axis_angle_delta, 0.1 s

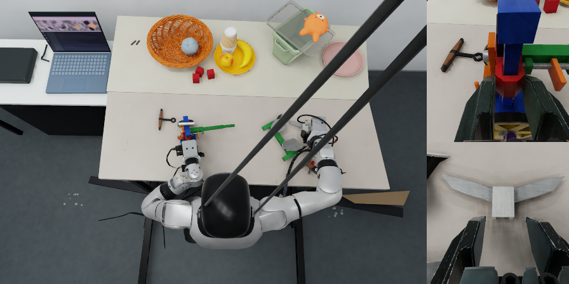R 343 -349 29, 64 -1 -76, -2 -100 0, 38. L 287 132 83, 92 19 -34, 18 -98 -6, 22. Camera -37 39 1046, 31 0 -95, 1 -100 1

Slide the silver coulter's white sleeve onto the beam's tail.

right position: 0.5 0.1 -0.7; rotation: 0.26 0.78 0.57 0.4; gripper: 3.8
left position: 0.0 0.0 0.0; gripper: 0.0
